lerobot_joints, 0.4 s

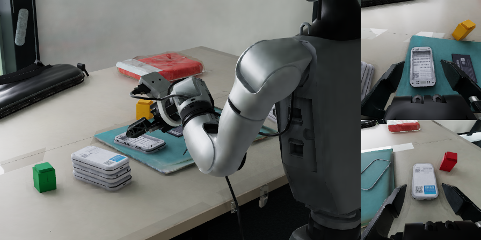R joints 12 -37 3 -38 56 31 -46, 263 -228 33, 84 -22 -50, -26 -97 0, 73. L joints -32 9 -8 -11 -49 60 57, 366 108 44, 80 15 -58, 18 -98 0, 75. Camera -626 849 550, 71 -60 -37, -65 -76 0
{"right_j1.pos": 12.1, "right_j2.pos": -37.2, "right_j3.pos": 3.2, "right_j4.pos": -37.9, "right_j5.pos": 55.7, "right_j6.pos": 30.6, "right_j7.pos": -45.7, "right_grip.pos": 89, "left_j1.pos": -32.1, "left_j2.pos": 8.7, "left_j3.pos": -7.7, "left_j4.pos": -10.9, "left_j5.pos": -48.6, "left_j6.pos": 60.4, "left_j7.pos": 56.8, "left_grip.pos": 91}

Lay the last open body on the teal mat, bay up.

{"right_j1.pos": 12.0, "right_j2.pos": -37.2, "right_j3.pos": 3.2, "right_j4.pos": -37.9, "right_j5.pos": 55.7, "right_j6.pos": 30.8, "right_j7.pos": -45.9, "right_grip.pos": 90, "left_j1.pos": -30.9, "left_j2.pos": 10.3, "left_j3.pos": -11.0, "left_j4.pos": -4.0, "left_j5.pos": -44.0, "left_j6.pos": 52.2, "left_j7.pos": 50.0, "left_grip.pos": 92}
